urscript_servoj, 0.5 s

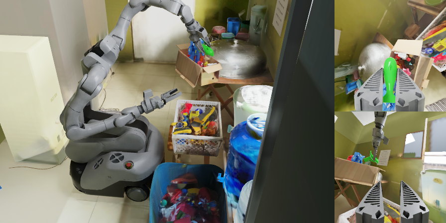R joints -86 -20 -25 -135 -15 11 -7, 428 28 749, 85 44 27, 39 -89 22, 67. L joints -107 27 140 -91 -86 75 -25, 596 320 922, 47 32 -82, -59 -58 -57, 47. Camera 523 -1551 1684, -8 82 -56, 100 10 0
servoj([-1.5062, -0.3568, -0.4442, -2.3512, -0.2578, 0.1904, -0.1252]) # right
rq_move(112) # right
servoj([-1.8674, 0.4725, 2.4398, -1.5925, -1.4950, 1.3137, -0.4356]) # left
rq_move(154) # left

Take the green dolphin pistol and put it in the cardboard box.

rq_move(109) # right
servoj([-1.8107, 0.5026, 2.5098, -1.6621, -1.6777, 1.2096, -0.1790]) # left
rq_move(248) # left
